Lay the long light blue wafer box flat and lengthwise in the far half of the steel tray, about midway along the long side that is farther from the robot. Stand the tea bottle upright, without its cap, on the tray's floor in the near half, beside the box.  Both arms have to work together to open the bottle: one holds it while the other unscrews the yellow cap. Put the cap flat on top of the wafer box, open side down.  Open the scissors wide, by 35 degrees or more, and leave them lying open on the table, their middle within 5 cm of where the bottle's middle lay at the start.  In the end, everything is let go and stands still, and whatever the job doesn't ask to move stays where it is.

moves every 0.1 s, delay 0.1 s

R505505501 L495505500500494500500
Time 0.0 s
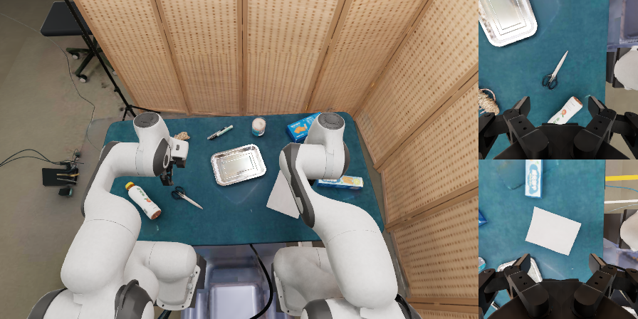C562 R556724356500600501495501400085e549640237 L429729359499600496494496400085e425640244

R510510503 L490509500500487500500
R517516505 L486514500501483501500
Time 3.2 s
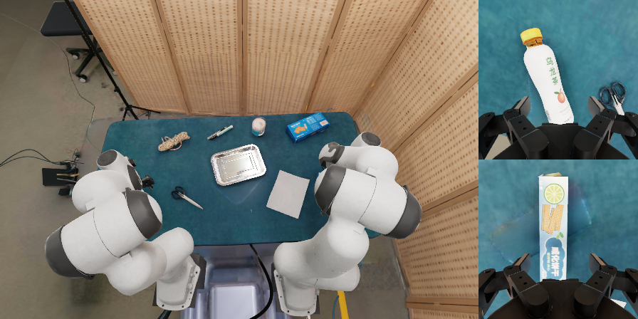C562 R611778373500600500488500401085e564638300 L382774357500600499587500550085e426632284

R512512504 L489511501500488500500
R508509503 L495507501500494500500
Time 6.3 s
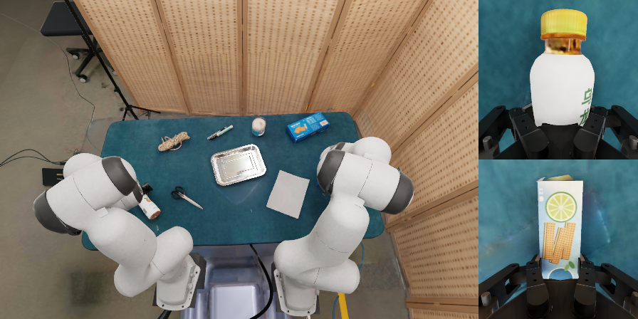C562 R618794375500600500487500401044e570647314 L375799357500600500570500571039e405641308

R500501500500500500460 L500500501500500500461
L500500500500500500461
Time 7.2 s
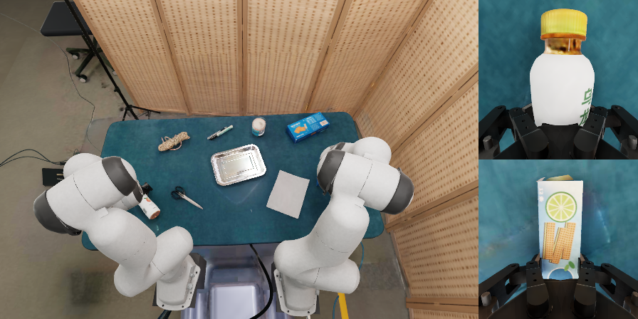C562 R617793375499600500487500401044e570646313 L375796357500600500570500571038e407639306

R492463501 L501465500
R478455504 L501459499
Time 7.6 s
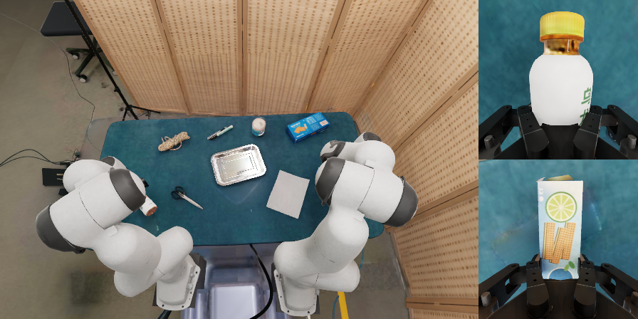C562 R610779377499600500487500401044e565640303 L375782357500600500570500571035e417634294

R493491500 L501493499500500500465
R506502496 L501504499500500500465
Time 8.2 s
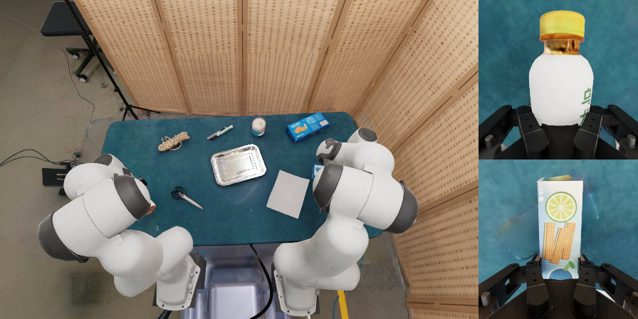C562 R608777377499600500487500401044e564639301 L375781357500600500570500571034e419634292

R499497499
R500497499
R500497499
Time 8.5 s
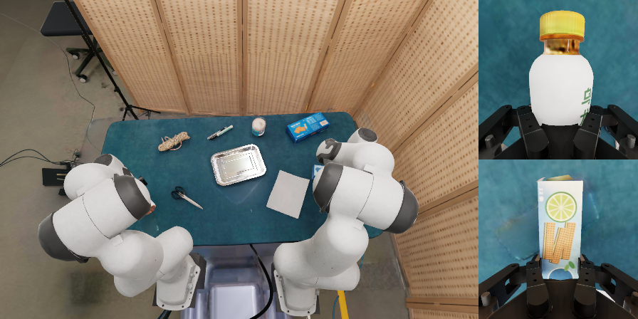C562 R608777377499600500487500401044e564639301 L375781357500600500570500571034e419634292

R500497499
R500497499
R500497499
R489497503500499499490 L505491502500506498490
R478497506500498499490 L511483504501512497490
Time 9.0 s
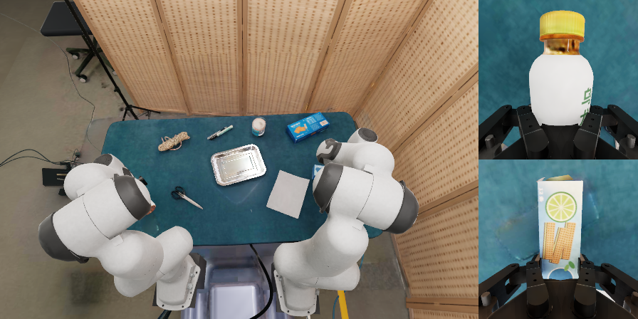C562 R606777378500600500488500401044e563638301 L376779358501600500574499567034e420633290

R467499510500497500490 L515481505501512495490
R467500510500497500490 L515487504501511495490
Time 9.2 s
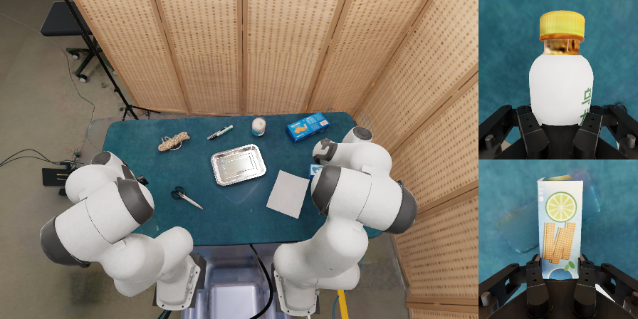C562 R599777380500600499490499400044e561638300 L379775359504600500580497560034e423633287

R469500510500497500490 L512494503501510494490
R467499511501497500490 L510494505502510493490
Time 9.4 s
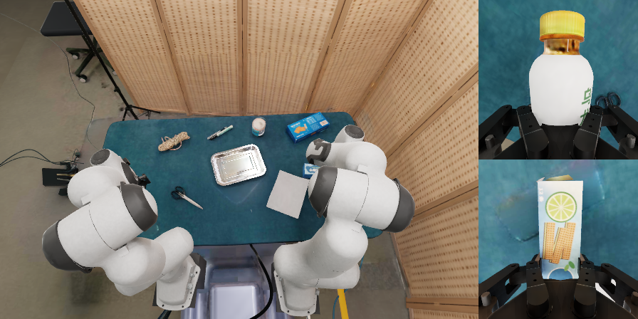C562 R594777381500600499492499400044e560638300 L381774359507600500583494555034e423633286

R466499511501497500490 L512494505502510493490
R467500510500497499490 L512495505502509493490
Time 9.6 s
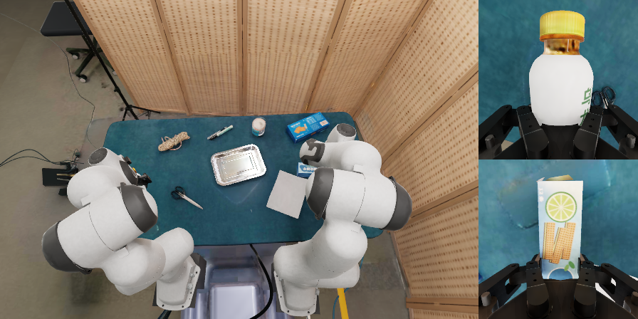C562 R587777384499600500494500400044e559638301 L383773360512599501587489549033e424633286

R467500510500497499490 L512496505502508493490
R467500511500497500490 L512496504502509492490
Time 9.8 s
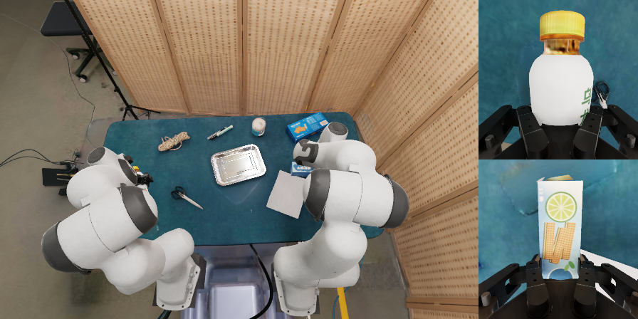C562 R578777386500600500498500400044e557638301 L386771361518598501589483541033e423633286

R468500511500497500490 L511496505502509493490
R468500511500497500490 L511497505503509493490
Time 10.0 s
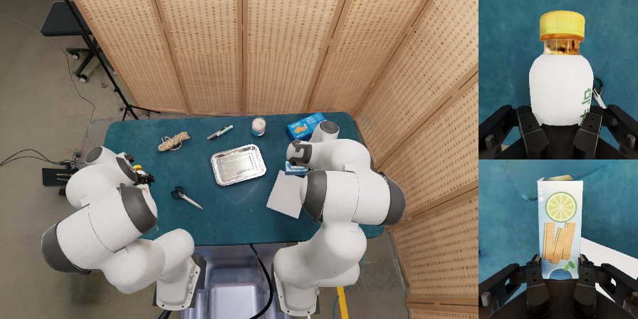C562 R573777387500600500499500400044e556638301 L388771362521598501591480537033e423633286

R467501511 L511497505503508493490
R467501511500497500490 L511497505503508492490
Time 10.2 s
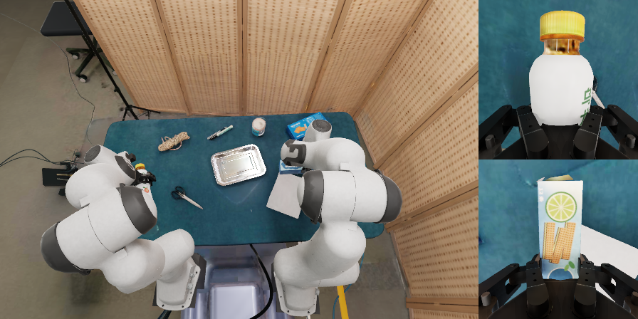C562 R566777389500600500501500400044e554638302 L390770363526597502592475530033e423633286

R468500511500497500490 L511497505503509493490
R468500512500497500490 L512497506504509493490
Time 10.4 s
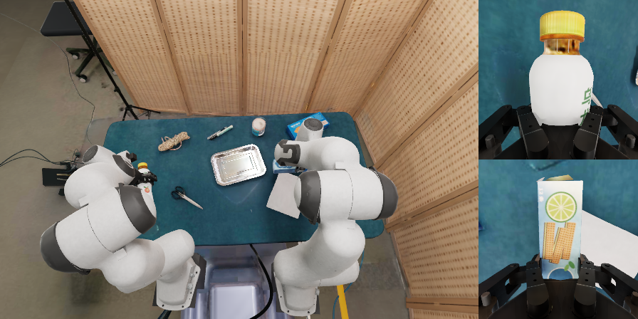C562 R557777392499600500504500400044e552639303 L393769364532595502592468521033e422633286

R467500512500497499490 L512498505504508493490
R468501512500497499490 L511497504504508492490
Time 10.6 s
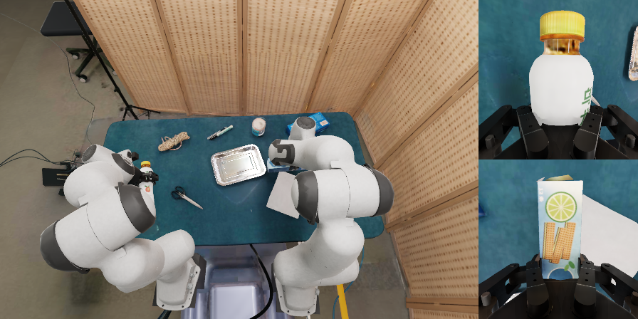C562 R552777393500600500506500400044e551639304 L395768364535593503592465516033e422633286

R468501511500497500490 L510497505504508493490
R468500511499497500490 L511497506504508493490
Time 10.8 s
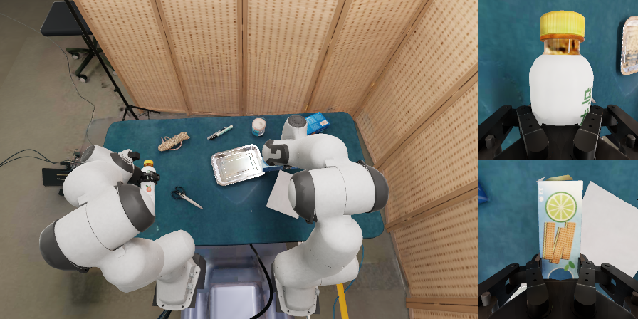C562 R543778395500600500509500400044e549640306 L398767365541591503591459508033e422633287

R467500511499497500490 L512497506505508493490
R466500512500497500490 L512497505505507493490
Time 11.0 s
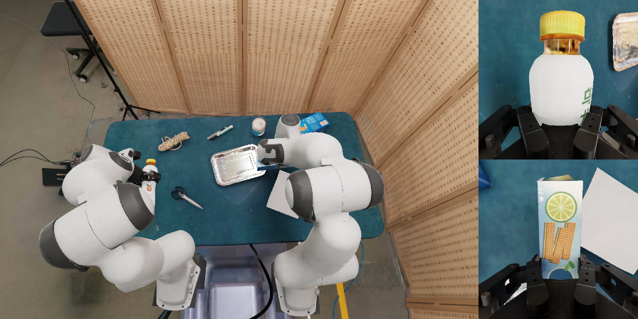C562 R538778397500600500511500401044e548640307 L400767366545589504589455502033e421633288

R467501512500497500490 L510497505505507493490
R469501511500497499490 L511497504505508493490
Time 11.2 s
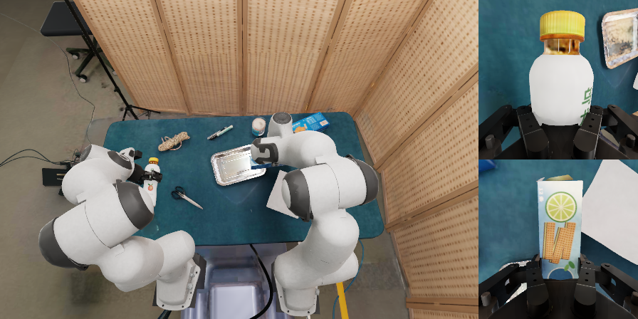C562 R529778399500600500514500401044e545642310 L403766367550587505587450494033e421633288

R468501512500497499490 L511497506505508493490
R467500512500497500490 L510497505505507493490
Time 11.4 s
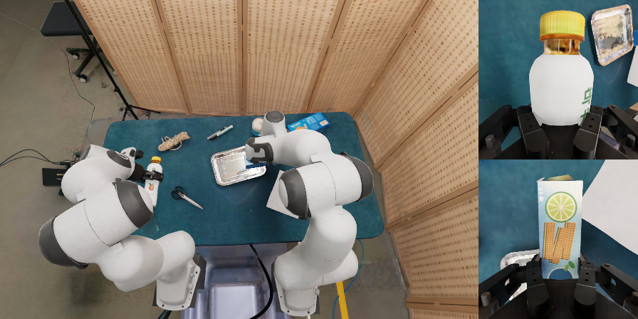C562 R524778401500600500516500401044e544643311 L405765368553585505584448488033e420633289

R467500511500497500490 L511497505505507493490
R468500512 L511497505506507493490
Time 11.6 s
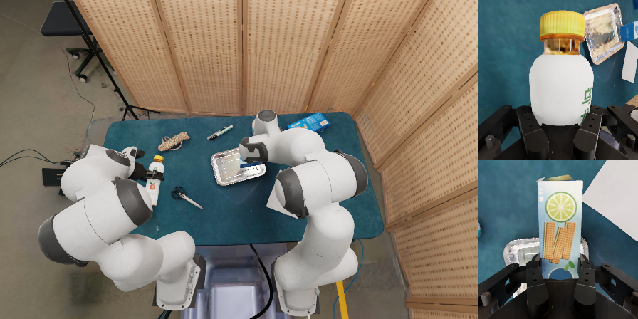C562 R517778403499600500518500402044e542644313 L407764369557582505581444481033e420633290

R467501511500497499490 L511497505506506493490
R467501512499497500490 L511497505506506493490
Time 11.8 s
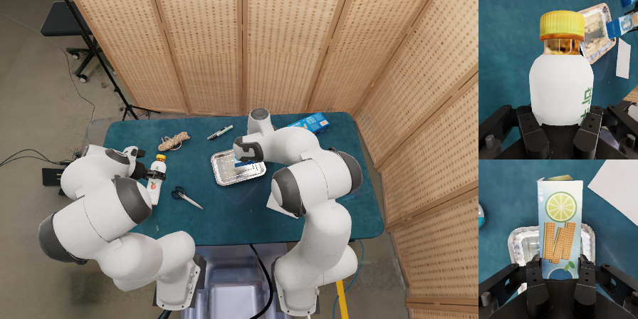C562 R510778405500600500520500402044e540646315 L409763370561579505577442475033e419634291

R467501512499497500490 L511497505506507493490
R467500512500497500490 L511497506507507493490
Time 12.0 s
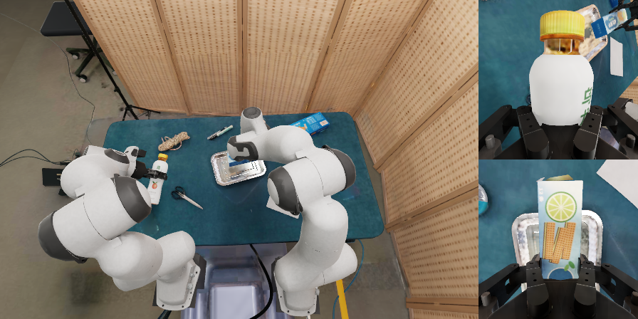C562 R504778407499600500522500403044e538647317 L412762370565576506573440468033e418634292

R468505511500497499490 L511497505507506493490
R469509511500497499490 L510497504507505493490
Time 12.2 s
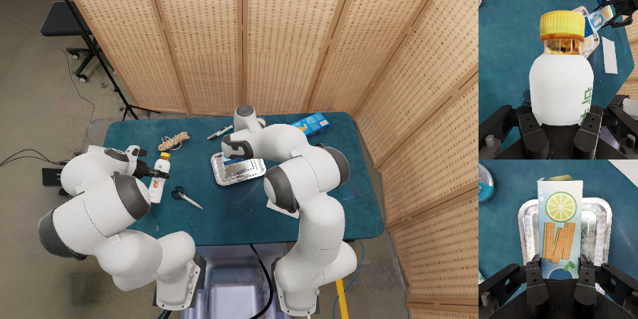C562 R496779409500600500525500403044e535650320 L414762371569572506568438461033e418634293

R478520509 L511497504506506493490
R486526507 L511497506507506493490
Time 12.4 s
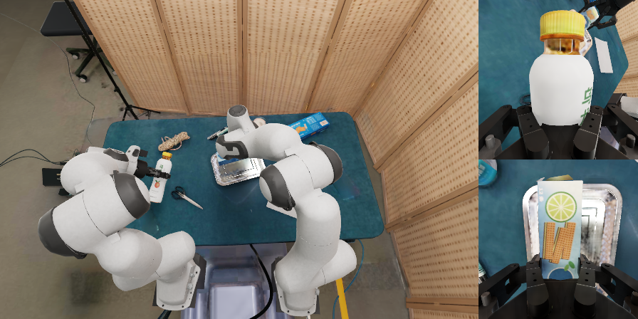C562 R491782410500600499526500403044e533653323 L416761372572569507564438455033e417634295

R495527503 L511497506507506493490
R498523503 L510497505507505493490
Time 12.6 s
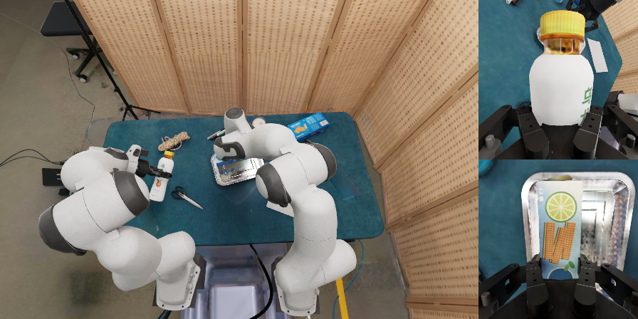C562 R490790411500600499526499403044e531657326 L419760373576564507557437447033e416635297

R500515502 L510497504507505493490
R500511502 L510497506508505493490
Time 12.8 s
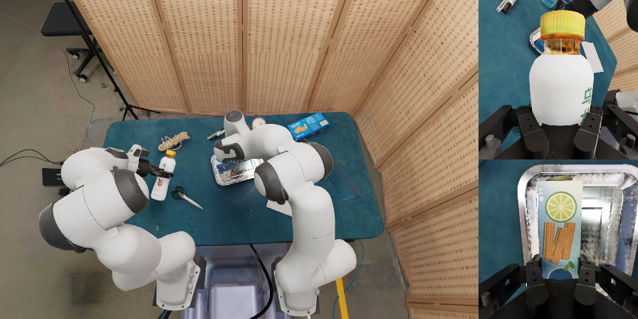C562 R490793411500600499526499403044e531658328 L421759374580560507552438441033e416635298

R500505502 L511497505508504493490
R499502501 L511497505508504494490
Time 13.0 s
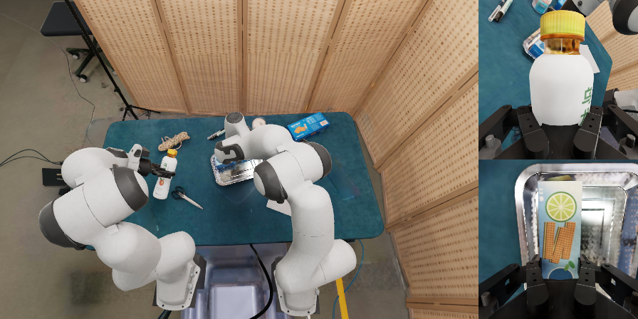C562 R490793411500600500526500403044e531658328 L424758375582556508547440435033e415636299

R499502501500499500524 L511497505508504494490
R499501501500499500524 L511497505507505493490
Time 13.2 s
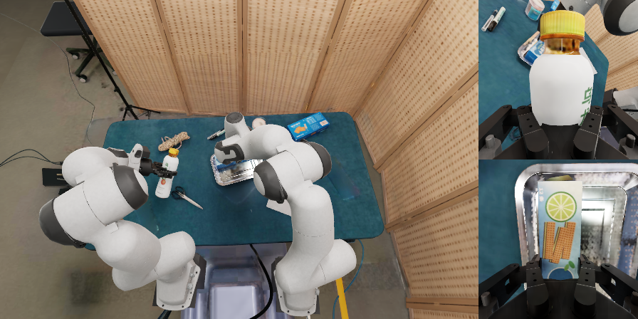C562 R490793411500600500526500404044e530658328 L425757375584554508544442431033e415636300

R499501501500500500524 L511498505508504493490
R500501500500500500518 L511498505508504493490
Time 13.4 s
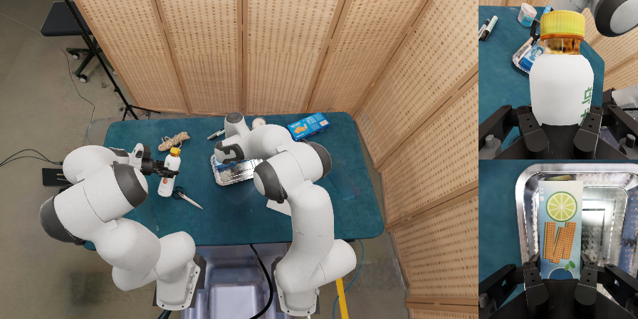C562 R490793411500600500527500404059e530659328 L427757376587549507538444426033e414637302

R500485500500500500509 L511497505508503494490
R500470500 L510497504507503494490
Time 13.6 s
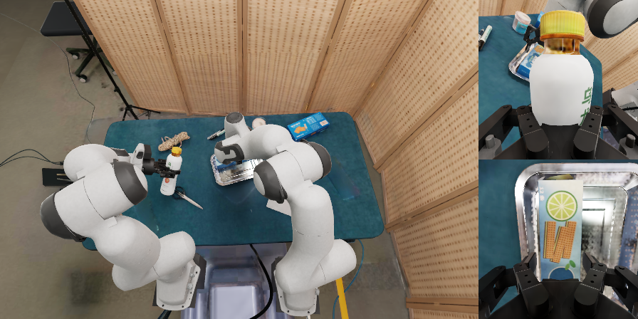C562 R490790411500600500527500404068e531657327 L430755377590544508532448421033e413637304

R500468499 L506499504505502496490
R500470496500504500500 L506499503504501496490
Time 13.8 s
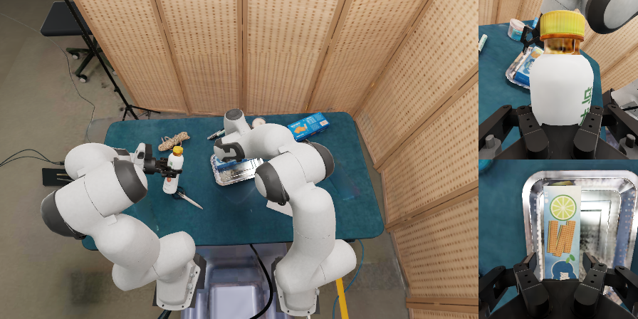C562 R490784412500600500526500404068e532655325 L431755378591542508530450419033e413638305

R500474495500508500500 L507498504506501496490
R501469494500509500500 L508498504506501495490
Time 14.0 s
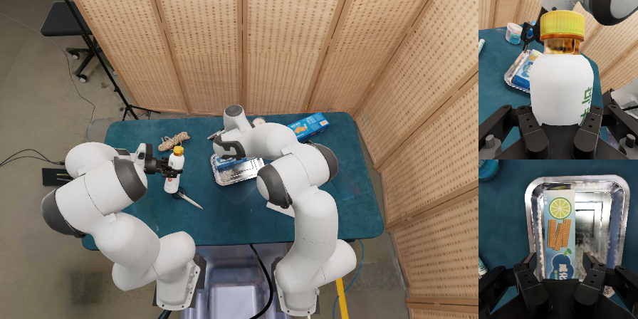C562 R490780411500600500521500402068e533652321 L433754379592539509528453416033e413638306

R501466492499513500500 L510499504506502494490
R501471490500518500500 L512498505508502494490
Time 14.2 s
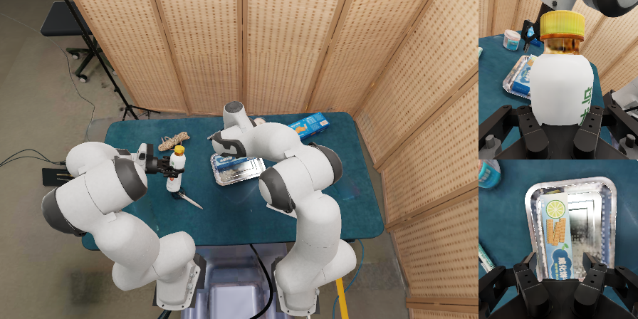C562 R490772410500600500512500401068e534649318 L435754379593536509525456414033e412639307

R501473490500519500500 L515497506509502493490
R501471489500519500500 L516497505509502494490
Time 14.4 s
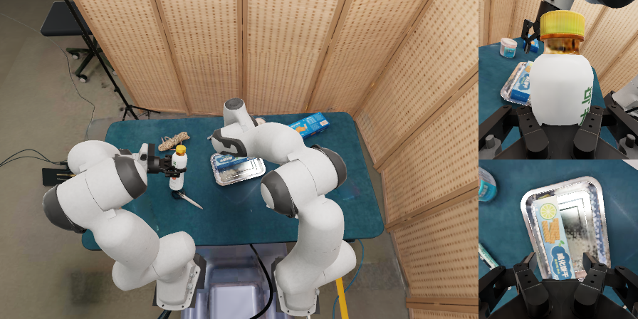C562 R490766408500600500497500400068e535646314 L438753380595531509522461410033e412639309

R501470489499519500500 L518498505508502493490
R502471490500519499500 L519499506508501494490
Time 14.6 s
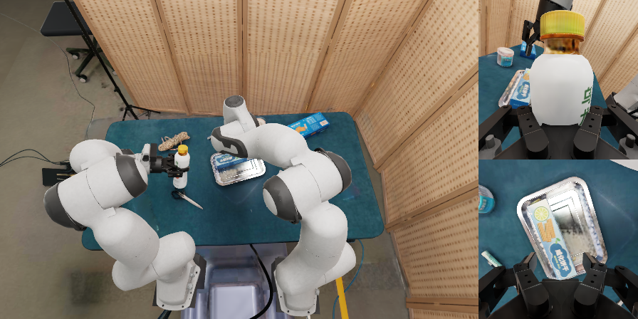C562 R491760406499600500483500401068e536643310 L441752381596526509518466408033e412640310

R501471489500519499500 L524499507509502494490
R501471489500518500500 L527499507509502494490
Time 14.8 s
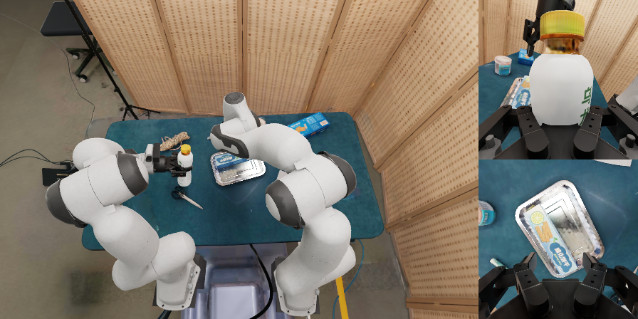C562 R491752403500600500466500406068e537641305 L447752383597521509514474405033e412641313

R502470490500518500500 L532499508508501494490
R501471490500519500500 L533501508507501494490
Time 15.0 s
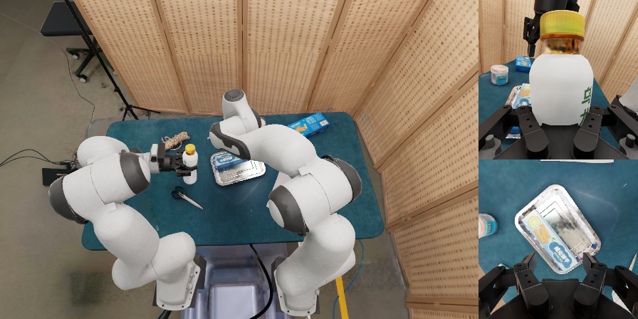C562 R491746402500600500453500412068e538639301 L454751384598516509512479403033e413642315

R501471490500519499500 L535502507505500496490
R501471490499519500500 L535503507504500497490
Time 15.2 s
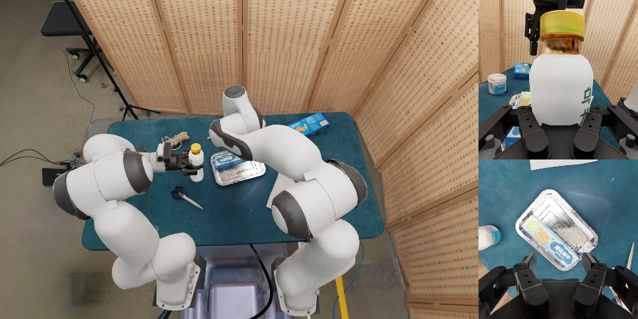C562 R491742400500600500444500417068e539638298 L459751385599513508511482402033e414642316

R502471490500519500500 L534503507504500498490
R501470491500519500500 L534503506504500497490
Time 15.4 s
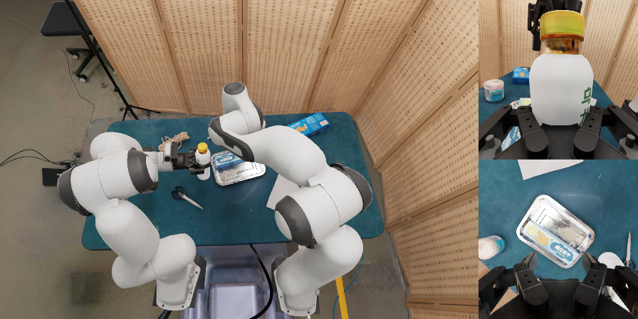C562 R492736399500600500433500426068e541636295 L467751387599512508510485402033e416643318

R500471490500518499500 L534504507503499497490
R501471490499518499500 L535504508503499497490
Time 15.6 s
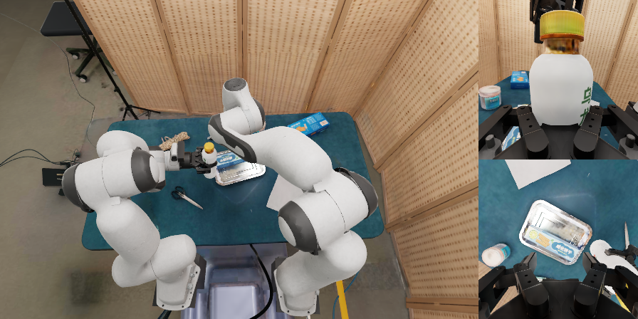C562 R492729396500600500423500436068e542635292 L474751388599509509510488401033e417644319

R502476492500516500500 L535504507503500498490
R501480493500513500500 L535504508503499498490
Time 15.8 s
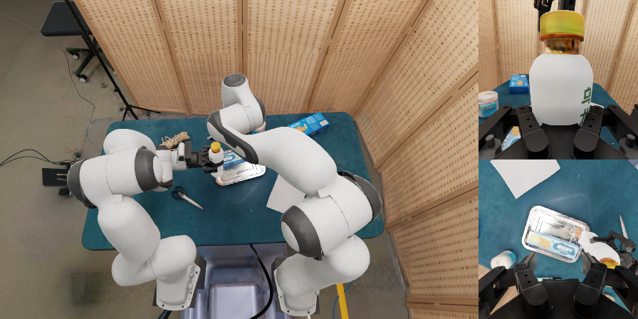C562 R492723395500600500415500448068e544634289 L483752390599507508509491401033e419645322

R500490496500507500500 L534504507503499498490
R499498498 L535504507504499498490
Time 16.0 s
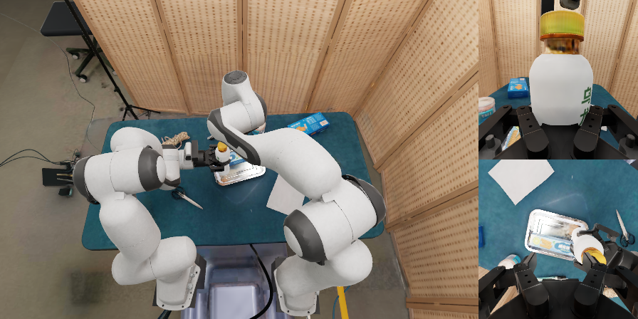C562 R493721394500600500413500451068e544634288 L488752391599506509509493401033e421646323

L534506507504500498490
L533508508503499498490
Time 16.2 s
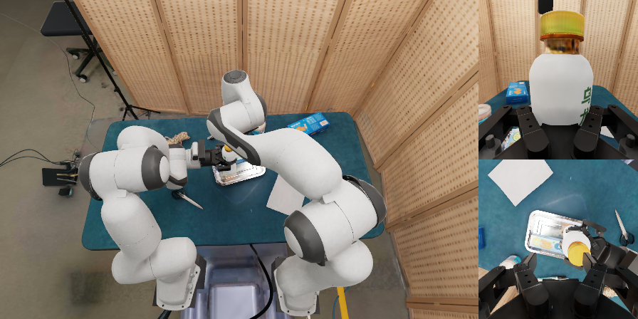C562 R493721394500600500413500451068e544634288 L497753393600504509509497400033e423648326

L522519506
L510526504500499499490
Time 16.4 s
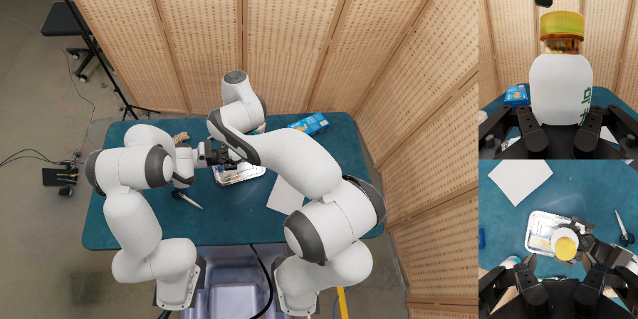C562 R492721394500600500413500451068e544634288 L501755394600503509509498400033e424650329

L501525503
L499519503
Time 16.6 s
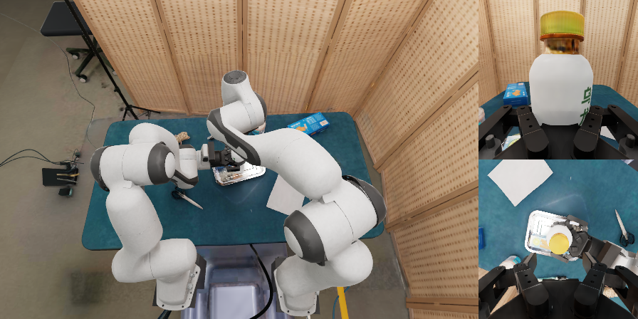C562 R492721394500600500413500451068e544634288 L501761394600502509510498400033e423654334

L501514501
L500514500
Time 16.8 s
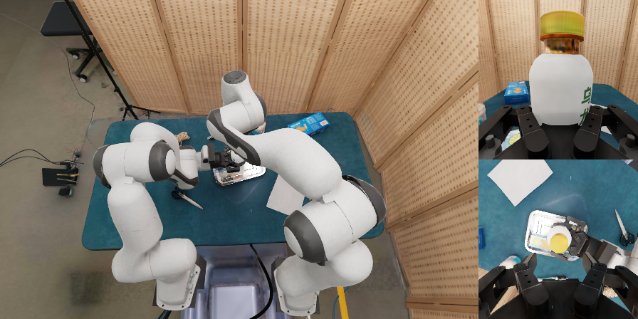C562 R492721394500600500413500451068e544634288 L502762395600502509509498400033e423655335

L500515499
L499512500
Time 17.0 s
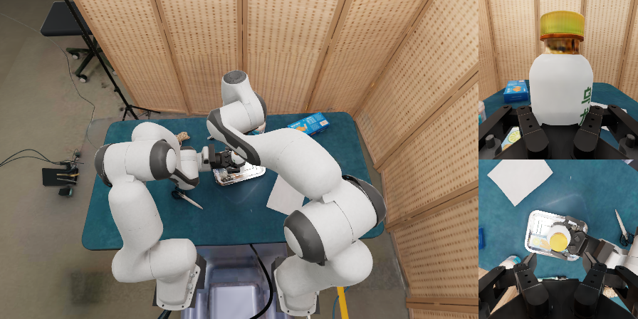C562 R492721394500600500413500451068e544634288 L502765395600502509510498400033e423657337

L500507500
L500507500
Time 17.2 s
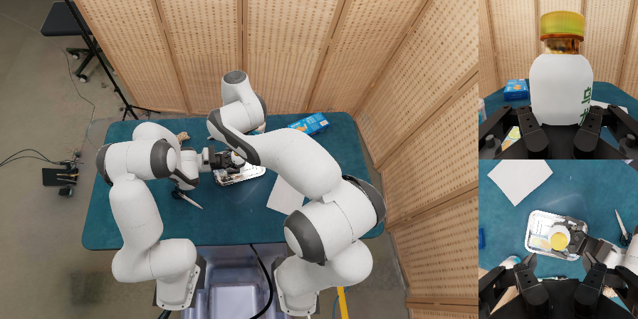C562 R492721394500600500413500451068e544634288 L501766395600502509510498400033e423657338

L500509499
L499512499
